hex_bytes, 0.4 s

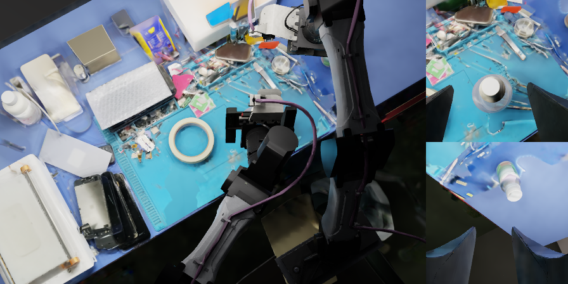R 229 1093 427, 0 99 12, 10 -12 99, 41. L 90 1176 302, -3 45 89, 100 2 2, 86. Camera 1306, 0 98 20, 100 0 0

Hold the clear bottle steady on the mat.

86278281282180574D8877D47F680C80B7F980A00B
